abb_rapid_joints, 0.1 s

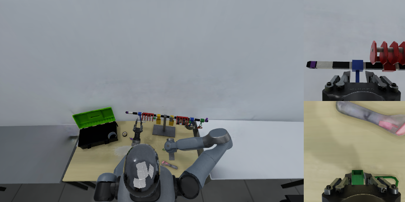R joints -143 -43 78 125 -37 -2 -64, 351 -209 23, 26 -14 -96, 5 99 -13, 27. L joints 56 -71 3 -91 -4 -34 -28, 570 96 244, 85 -12 50, -15 -99 1, 35. Camera -111 -51 1242, 68 2 -74, 0 -100 -3
T_ROB_R: MoveAbsJ [-143.0,-42.6,78.4,125.3,-36.6,-1.6,-64.1], vmax, fine, tool0;
T_ROB_R: g_MoveTo 26.9;
T_ROB_L: MoveAbsJ [56.0,-71.0,2.9,-91.4,-4.4,-34.3,-27.6], vmax, fine, tool0;
T_ROB_L: g_MoveTo 35.2;

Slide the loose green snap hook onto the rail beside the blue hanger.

T_ROB_R: MoveAbsJ [-142.8,-42.9,78.7,125.1,-35.9,-1.2,-64.4], vmax, fine, tool0;
T_ROB_R: g_MoveTo 0.0;
T_ROB_L: g_MoveTo 36.0;
